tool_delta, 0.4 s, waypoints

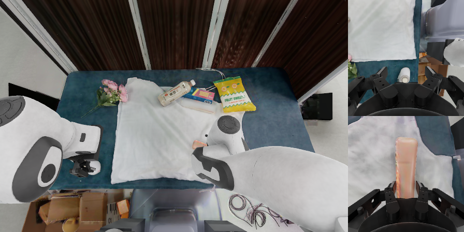R 157 817 192, 1 100 -1, -35 0 -93, 46. L -281 566 118, 1 100 -1, 1 -1 -100, 85. Camera 878, -3 91 42, 100 3 0

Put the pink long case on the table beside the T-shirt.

R671454500501499499460
